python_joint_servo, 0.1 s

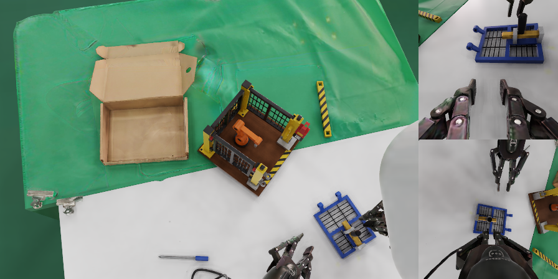R joints 3 55 -104 119 44 -56 1, 193 -234 54, 19 21 -96, 85 46 27, 14. L joints 3 -26 130 -93 14 -3 -82, 158 -61 38, 50 -64 -58, -85 -50 -18, 33. Camera 148 184 988, 33 -5 -94, -15 -99 0
right.servo_j([0.055, 0.957, -1.817, 2.076, 0.764, -0.978, 0.018])
right.gripper.move(0.014)
left.servo_j([0.054, -0.449, 2.275, -1.631, 0.252, -0.046, -1.435])
left.gripper.move(0.033)

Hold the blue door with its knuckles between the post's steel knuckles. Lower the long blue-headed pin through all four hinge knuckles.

right.servo_j([0.271, 0.902, -1.898, 2.031, 0.809, -1.181, 0.063])
left.servo_j([0.002, -0.550, 2.329, -1.772, 0.231, 0.138, -1.453])
left.gripper.move(0.034)
